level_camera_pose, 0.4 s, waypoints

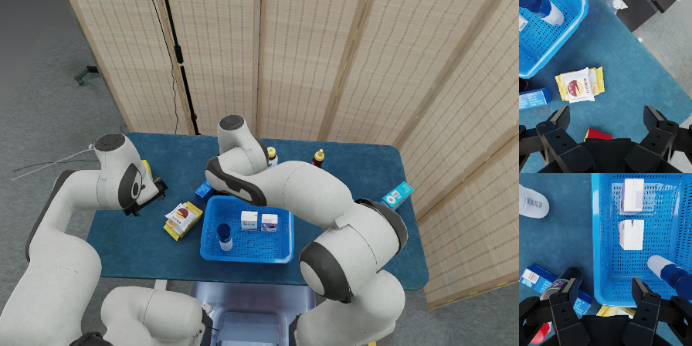R -62 949 569, 0 100 1, -4 1 -100, 62. L -336 892 447, 1 100 0, -74 0 -68, 85. Camera 1206, 2 84 54, 100 -2 0
R485737392500600501496501400062 L416723362501600500426500432085

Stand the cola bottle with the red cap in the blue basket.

R467730416500600500496500400062
